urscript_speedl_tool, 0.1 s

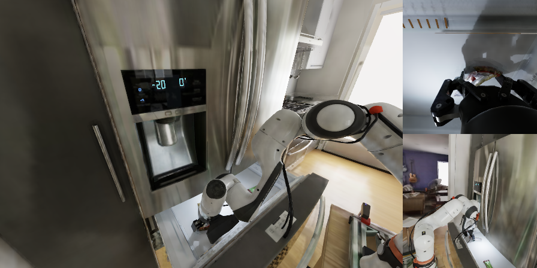R -7 697 433, -14 96 25, -84 2 -54, 84. Camera 514, -1 41 91, 100 3 0

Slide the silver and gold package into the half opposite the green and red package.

speedl(in_tool([0.000, 0.000, 0.000, 0.00, 0.00, 0.00]), a=5)
rq_move(0)
